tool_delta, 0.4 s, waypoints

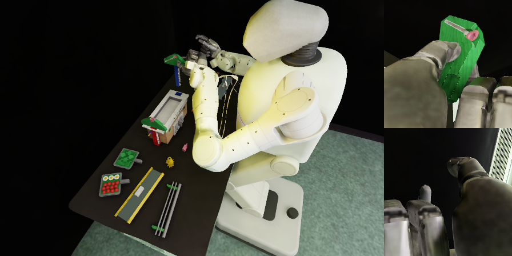R 38 555 1151, -82 -51 -26, 37 -13 -92, 37, tips -34 -73 201, -30 -116 201, -15 -76 100, 4 -80 92, 22 -87 79. L -57 521 872, -87 0 49, 49 -12 86, 14, tips -30 92 191, -30 114 191, -12 79 98, 5 80 91, 24 86 80. Camera 863, 0 76 65, 100 0 0

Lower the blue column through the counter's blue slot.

R500500500500500500503t500499500i500501500l500500500 L493497498502499502486t500500500m500500500r500500500
